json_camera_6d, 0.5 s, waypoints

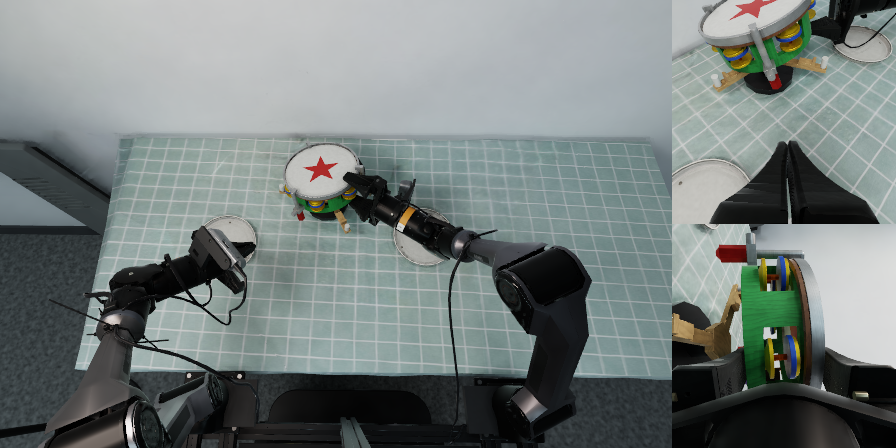R 30 -79 811, -81 -49 31, 0 -53 -85, 62. L -174 48 737, 61 -26 75, 66 69 -30, 0. Camera 851, 0 -39 -92
{"right": {"position": [0.030, -0.079, 0.811], "rotation": [-0.580, 0.692, -0.431, 0.001, -0.528, -0.849], "gripper": 0.062}, "left": {"position": [-0.174, 0.048, 0.737], "rotation": [0.439, -0.674, -0.594, 0.658, 0.692, -0.299], "gripper": 0.000}}

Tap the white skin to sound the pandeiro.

{"right": {"position": [0.030, -0.077, 0.819], "rotation": [-0.579, 0.696, -0.425, 0.005, -0.518, -0.856], "gripper": 0.021}, "left": {"position": [-0.174, 0.048, 0.737], "rotation": [0.440, -0.674, -0.594, 0.657, 0.692, -0.298], "gripper": 0.000}}
